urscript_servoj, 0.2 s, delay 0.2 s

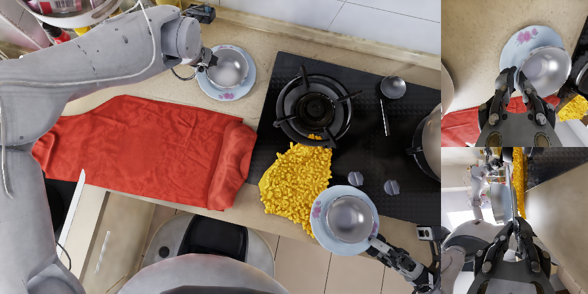R joints -141 -33 119 -89 59 -32 78, 208 -358 61, 42 90 -16, -8 -14 -99, 3. L joints 160 67 -137 -67 -54 18 -36, 572 161 55, 27 -19 -94, -5 -98 18, 5. Camera 230 40 807, 16 4 -99, 24 -97 0
servoj([-2.4657, -0.5814, 2.0700, -1.5581, 1.0291, -0.5660, 1.3578]) # right
rq_move(249) # right
servoj([2.7906, 1.1735, -2.3889, -1.1757, -0.9414, 0.3101, -0.6223]) # left
rq_move(245) # left

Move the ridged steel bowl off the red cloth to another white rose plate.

servoj([-2.5144, -0.5235, 2.0674, -1.4805, 1.1295, -0.6410, 1.3954]) # right
rq_move(255) # right
servoj([2.7844, 1.2062, -2.3461, -1.1399, -0.9607, 0.2681, -0.6374]) # left
rq_move(179) # left
